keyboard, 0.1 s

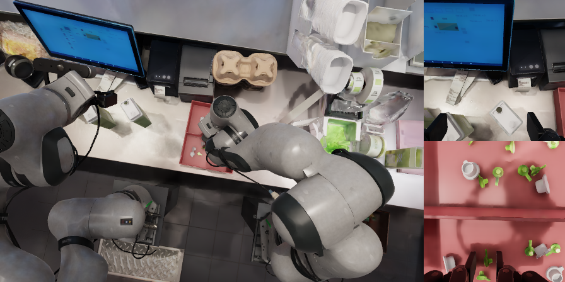R 37 1084 181, 0 100 0, -98 0 17, 26. L -321 709 218, 5 89 46, 99 3 -16, 89. Camera 1104, 0 99 11, 100 0 0

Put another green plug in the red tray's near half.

R> a1 x3
